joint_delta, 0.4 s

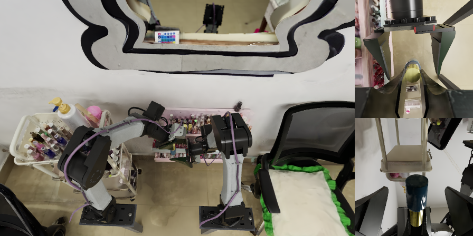R joints 10 126 45 6 -69 107, 279 -9 101, -6 93 -35, -100 -6 1, 87. L joints -27 100 60 -28 40 56, 280 -8 151, -4 -70 -71, -100 3 2, 20. Camera -97 -41 950, 55 1 -83, 3 -100 0

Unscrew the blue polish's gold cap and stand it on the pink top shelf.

R500500500500500500460 L500500500499501501480
